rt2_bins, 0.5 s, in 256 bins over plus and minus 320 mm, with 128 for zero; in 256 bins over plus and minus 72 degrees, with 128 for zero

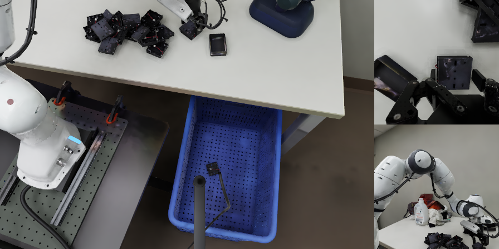R 552 -273 28, 0 -2 -100, 46 89 -2, 70. Camera -152 -481 831, 37 12 -92, 30 -95 0

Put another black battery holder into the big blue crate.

0 128 128 128 128 129 128 55
